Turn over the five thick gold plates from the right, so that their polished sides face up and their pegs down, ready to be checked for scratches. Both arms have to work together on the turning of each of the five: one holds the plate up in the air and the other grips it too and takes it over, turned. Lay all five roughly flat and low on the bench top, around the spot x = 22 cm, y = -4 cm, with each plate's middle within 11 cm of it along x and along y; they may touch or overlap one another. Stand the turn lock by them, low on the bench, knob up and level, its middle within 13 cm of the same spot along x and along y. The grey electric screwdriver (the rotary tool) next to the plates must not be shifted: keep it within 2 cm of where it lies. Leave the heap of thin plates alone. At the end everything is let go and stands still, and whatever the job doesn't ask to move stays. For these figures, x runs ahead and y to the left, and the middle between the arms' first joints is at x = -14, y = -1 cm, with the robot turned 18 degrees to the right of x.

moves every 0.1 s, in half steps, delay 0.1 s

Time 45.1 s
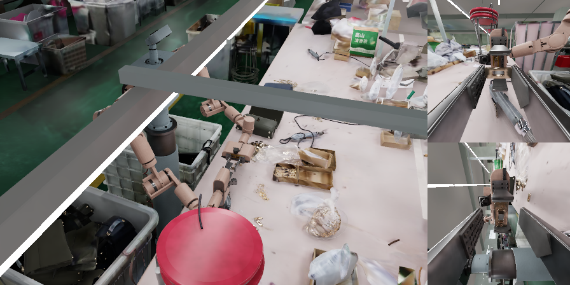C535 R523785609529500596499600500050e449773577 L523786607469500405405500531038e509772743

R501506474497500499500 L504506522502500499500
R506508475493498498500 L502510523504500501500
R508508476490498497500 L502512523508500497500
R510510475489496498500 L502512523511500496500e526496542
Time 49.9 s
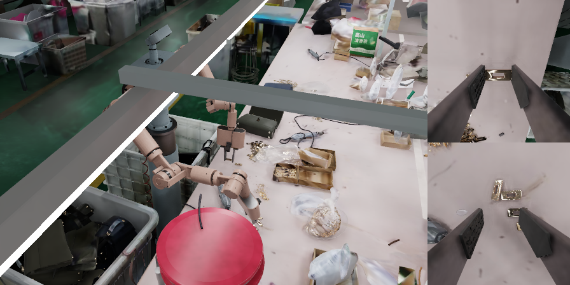C535 R546812551521595523548511413050e463746553 L523814660496599491405499530038e519759732

R506506487493498498500 L500506511508500497500
R504508488493500498500 L500506511506500498500
R505508490493500498500 L500506511
R505506490 L499504509504500499500e487508492
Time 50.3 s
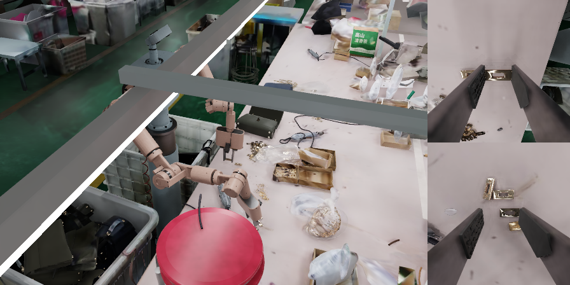C535 R548814548522596518549505413050e463746553 L522816663498600496405499531038e518759730

R506506492497498499500 L501506508e484510491
R504506492 L498506505
R502506495 L498506507503500501500
R502504495498500501500 L500506506
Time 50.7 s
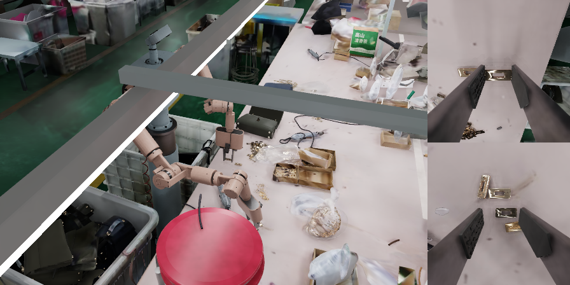C535 R548816547523596517550503414050e463747553 L522816664499600498405500531038e516760730

R504504494 L501504504
R505504496 L499504504
R503502497 L499504504
R502502499 Le488508496
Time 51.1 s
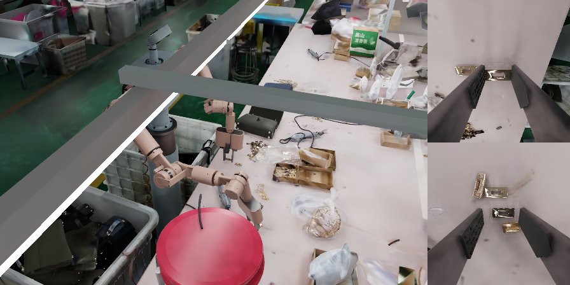C535 R549817546522596516550502414050e464746553 L522818665498600499405499530038e516761730

R502504499 L500504500e487508494
R502504499 L498504501
R500504500 L498504501
R503504501 L500504500
